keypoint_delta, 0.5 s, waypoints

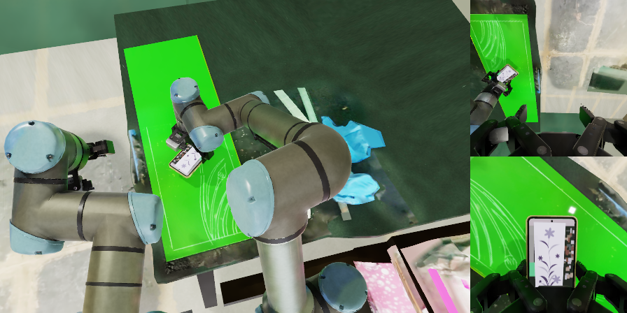R -116 1107 676, 0 100 0, -81 0 58, 81. L -323 756 452, -15 87 47, -96 -1 -27, 87. Camera 1180, 1 86 52, 100 -1 0

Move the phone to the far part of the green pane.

R456506633468501524534500477
